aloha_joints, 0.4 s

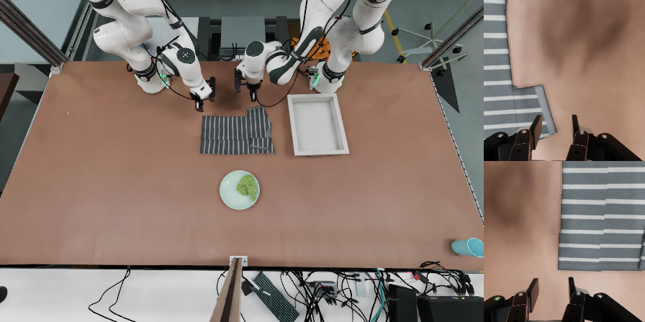R joints 26 -6 31 -157 6 151 -40, 218 -202 89, 0 -2 -100, 100 4 -1, 41. L joints -29 11 -41 -140 3 145 16, 146 78 85, -10 1 -100, -100 -1 10, 40. Camera 859 32 1055, -33 -1 -95, -1 100 -1
[-0.515, 0.186, -0.720, -2.446, 0.055, 2.524, 0.287, 0.45, 0.459, -0.097, 0.534, -2.733, 0.110, 2.627, -0.707, 0.46]

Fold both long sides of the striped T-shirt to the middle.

[-0.567, 0.131, -0.711, -2.525, 0.147, 2.599, 0.154, 0.44, 0.479, -0.096, 0.555, -2.761, 0.131, 2.675, -0.670, 0.45]
